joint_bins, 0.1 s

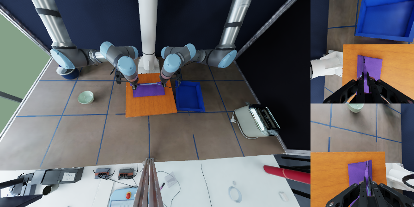R joints 42 -39 98 -130 133 136, 417 -111 231, -36 -3 -93, -93 -1 36, 11. L joints -42 -138 -100 -57 -136 -148, 400 108 230, -36 -2 -93, 93 10 -36, 12. Camera 861 -1 815, -41 7 -91, 5 100 5

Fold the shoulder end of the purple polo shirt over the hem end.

129 130 122 127 131 124 0 127 127 134 129 124 132 1
